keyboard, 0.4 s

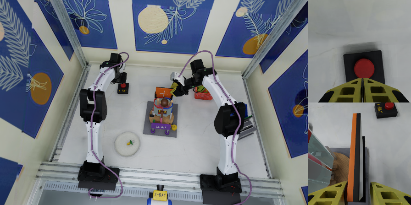R 116 781 555, -78 63 4, 10 6 99, 23. L -192 859 685, 6 91 42, 99 0 -12, 0. Camera 946, 2 85 52, 100 -2 0

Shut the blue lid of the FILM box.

R> d33 r23 s3 i1 e4
